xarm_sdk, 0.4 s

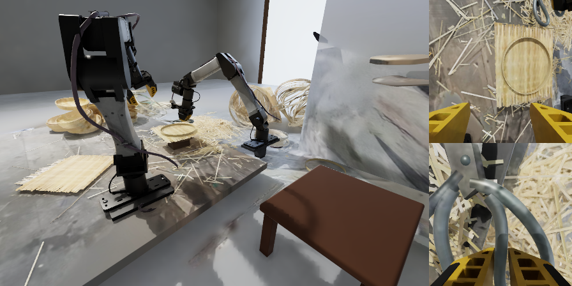R 441 -137 129, 23 10 -97, 39 -92 0, 12. L 207 174 330, 34 -36 -87, -10 -93 35, 56. Camera -520 437 458, 70 -59 -40, -65 -76 0
right.set_servo_cartesian([440.9, -136.6, 128.9, -179.8, -14.4, 23.2])
right.set_gripper_position(107)
left.set_servo_cartesian([207.0, 174.4, 330.4, 158.1, -20.5, 1.7])
left.set_gripper_position(510)

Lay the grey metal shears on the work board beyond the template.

right.set_servo_cartesian([459.2, -58.7, 141.0, -179.9, -17.7, 27.2])
right.set_gripper_position(0)
left.set_servo_cartesian([206.9, 174.4, 330.4, 158.2, -20.6, 1.6])
left.set_gripper_position(514)
